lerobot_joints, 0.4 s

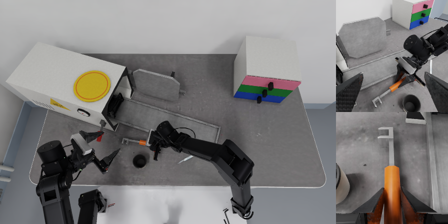R joints 49 113 63 4 -21 -23, 273 102 33, 12 71 -69, 98 -18 -1, 22. L joints 18 39 56 -58 55 37, 201 213 292, 64 -65 -41, -71 -70 0, 85. Camera -3 3 982, 42 0 -91, 0 -100 0
{"right_j1.pos": 49.0, "right_j2.pos": 113.0, "right_j3.pos": 63.1, "right_j4.pos": 4.0, "right_j5.pos": -21.4, "right_j6.pos": -22.7, "right_grip.pos": 25, "left_j1.pos": 18.4, "left_j2.pos": 38.8, "left_j3.pos": 55.5, "left_j4.pos": -57.8, "left_j5.pos": 54.7, "left_j6.pos": 36.8, "left_grip.pos": 97}

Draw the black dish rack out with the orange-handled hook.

{"right_j1.pos": 49.1, "right_j2.pos": 108.2, "right_j3.pos": 66.3, "right_j4.pos": -3.5, "right_j5.pos": -21.6, "right_j6.pos": -22.6, "right_grip.pos": 0, "left_j1.pos": 18.4, "left_j2.pos": 38.8, "left_j3.pos": 55.5, "left_j4.pos": -57.8, "left_j5.pos": 54.7, "left_j6.pos": 36.8, "left_grip.pos": 98}
